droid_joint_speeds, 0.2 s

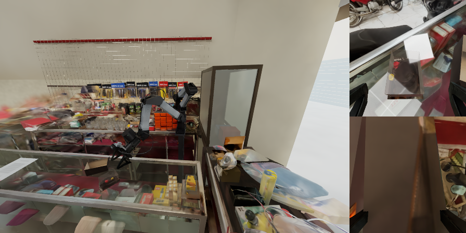R joints -57 48 13 -27 12 18, 75 -339 251, 8 -50 -86, -98 -20 3, 66. L joints 43 141 63 44 -7 -6, 383 537 163, 53 65 -55, 78 -62 2, 98. Camera -60 1127 671, 11 -94 -31, -99 -11 -1

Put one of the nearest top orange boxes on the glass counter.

[0.33, -0.47, 0.79, -1.29, 0.14, 0.24, 0.43, 0.00, 0.00, 0.00, 0.00, 0.00, 0.00, 0.00]
